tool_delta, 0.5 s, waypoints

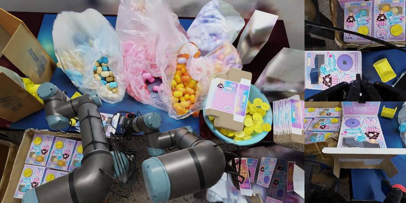R -165 1168 309, -56 83 10, 18 0 98, 87. L -386 1097 356, 15 99 -4, -97 15 18, 2. Camera 1209, 0 93 38, 100 0 0

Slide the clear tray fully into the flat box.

R504473508500499500501 L500500500500500500499
